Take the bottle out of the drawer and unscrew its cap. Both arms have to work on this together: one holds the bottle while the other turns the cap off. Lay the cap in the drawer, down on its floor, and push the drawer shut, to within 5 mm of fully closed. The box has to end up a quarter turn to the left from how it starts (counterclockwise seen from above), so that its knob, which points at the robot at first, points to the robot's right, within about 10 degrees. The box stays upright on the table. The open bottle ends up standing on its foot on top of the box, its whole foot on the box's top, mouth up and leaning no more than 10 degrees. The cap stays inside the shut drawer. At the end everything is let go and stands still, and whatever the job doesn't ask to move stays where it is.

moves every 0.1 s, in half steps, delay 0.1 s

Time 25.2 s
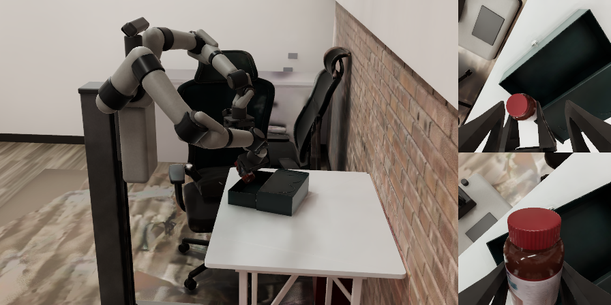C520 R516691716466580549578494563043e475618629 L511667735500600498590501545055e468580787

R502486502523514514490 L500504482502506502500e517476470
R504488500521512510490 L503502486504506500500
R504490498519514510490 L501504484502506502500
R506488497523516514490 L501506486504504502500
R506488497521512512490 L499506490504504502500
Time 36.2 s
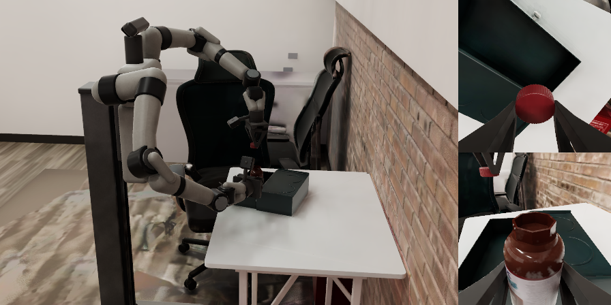C520 R528686691543507590590500457043e443638610 L527673742500600500474500597033e468578787

R507498485500510498490 L504524500498516500490
R505500489502510500490 L502532498498516500490
R507496487502510500490 L498536496498518502490
R507496489502510498490 L498536496498518502490
R507494489500510498490 L502530496498516500490
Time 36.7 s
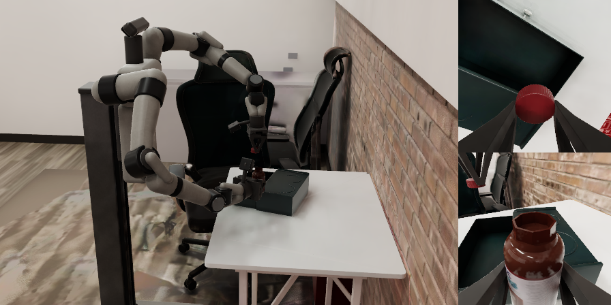C520 R529686688551507586586501449043e441638609 L528679743499600500488500599033e471582785

R503496494 L500530496500516500490
R502496498 L500532496500516500490
L497536494498516500490
L497536494498516500490
L497536494498516502490
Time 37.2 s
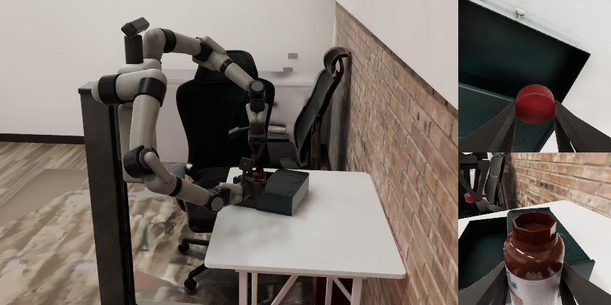C520 R530686687554507584584501446043e441638609 L528686743500600501503499600033e474587784

L499534494498518502490
L497534494498518500490e508534497
L495536494498516500490e506534499
L491538495498516502490
L491538493498518504490
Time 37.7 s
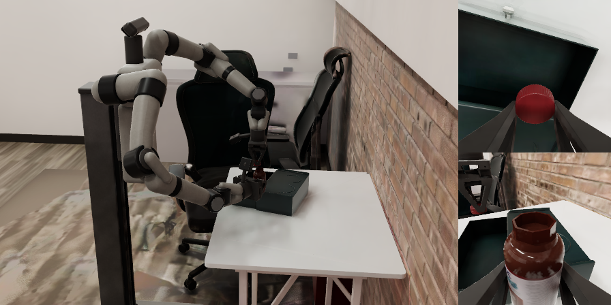C520 R530686687554507584584501446043e441638609 L529693743501600501515499599033e476592783

L497534492498514502490
L498534496498510500490
L496536496498508502490
L496536496498508502490
L495534494498510502490
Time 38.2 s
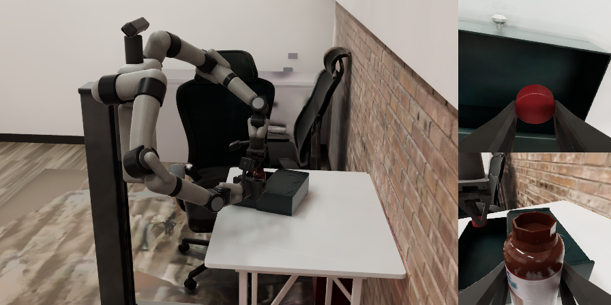C520 R530686687554507584584500446043e441638608 L528700743500600500524500597033e478598781

L493534493498510502490
L495534494498506502490
L495532494
L495528494
L495526494
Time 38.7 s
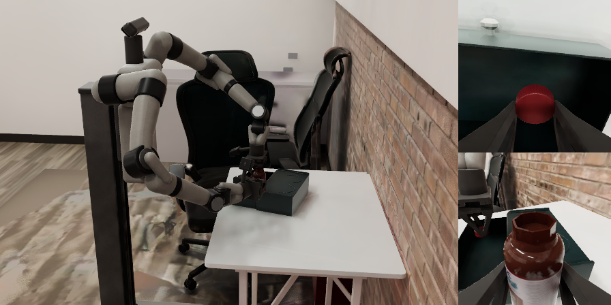C520 R530686687554507584584500446043e441638608 L528707743499600500528500596033e479603779

L499524494
L499522494
L499520494
L499518494
L500516496
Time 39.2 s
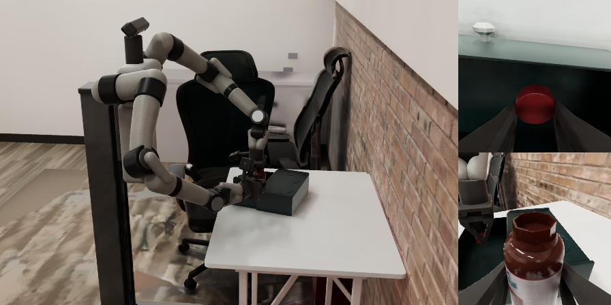C520 R530686687554507584584500446043e441638608 L528712743499600500529500596033e479606778

L500512496
L500512496
L499514494
L499516494
L497516494
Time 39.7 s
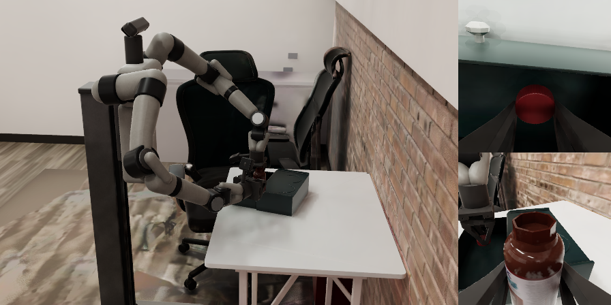C520 R530686687554507584584500446043e441638608 L528714743499600500529500596033e480607777

L499514494
L500514496
L500514496e496518502
L498514496
L492516499
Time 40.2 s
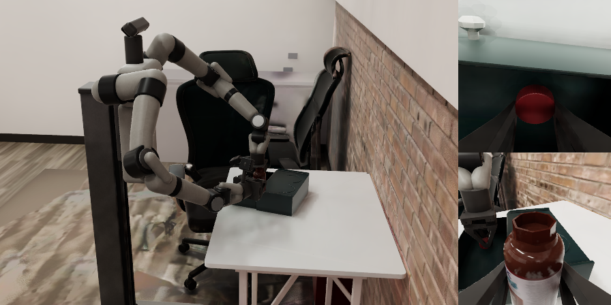C520 R530686687554507584584500446043e441638608 L529716743500600499528501596033e480610777

L491516495
L494514499
L494510497500502500515
L494506499500502500515
L496506498500500500514
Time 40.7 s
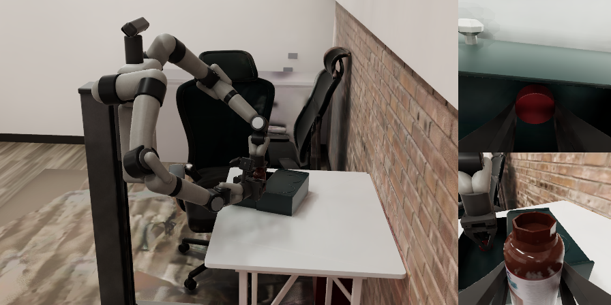C520 R530686687554507584584500446043e441638608 L529718743500600500528500596038e480611777

L498504496
L496504496
L496504498
L498502498
hold
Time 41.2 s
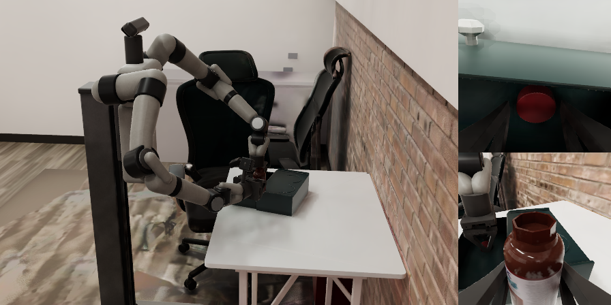C520 R530686687554507584584500446043e441638608 L528718742500600499528501596046e479611777

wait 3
L500490500
L500476500
L498470502
L503464508
L501474508
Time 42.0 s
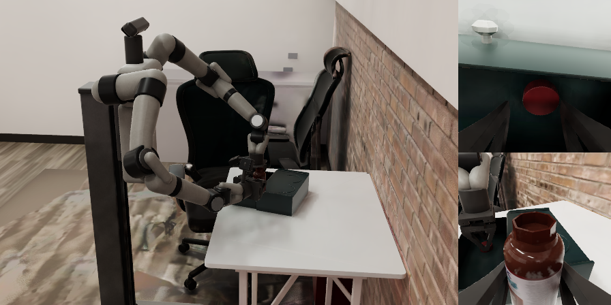C520 R530686687554507584584500446043e441638608 L528715741500600498528502596046e479609778

L497476508502500500483
L493474509500500500483
L495468507500500498491
L497466510
L497466508500500496500
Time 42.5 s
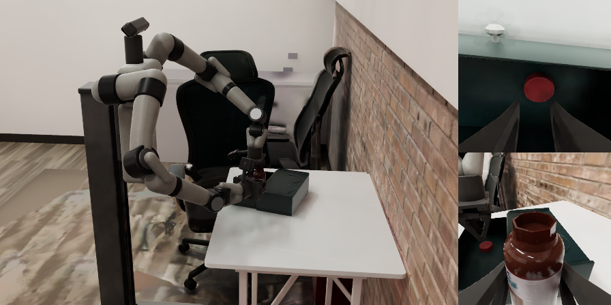C520 R530686687554507584584500446043e441638608 L526708742501600498529502596028e477604781

L497466508
L497466508
L499476508502500498500
L491486511499502492500
L479494516497502486500
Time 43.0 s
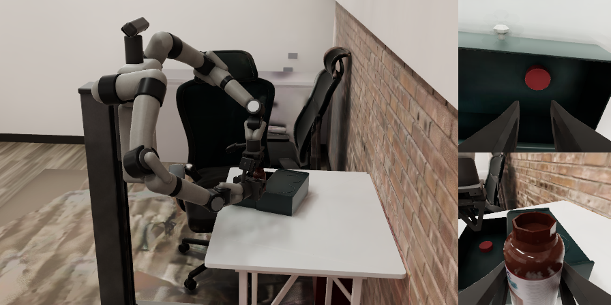C520 R530686687554507584584500446043e441638608 L526702742504600497530502595028e474599784

L472494523497502484500
L474494522497500484500
L476494518497500486500
L473498516495502488500
L474502518495504486500
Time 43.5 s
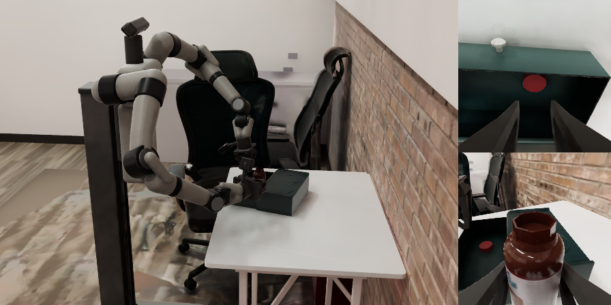C520 R530686687554507584584500446043e441638608 L520700745518598493532501595028e466594792

L472504521495502484500
L468504519495502484500
L475502516495502488500
L483512512495502490500
L493520507495502488500
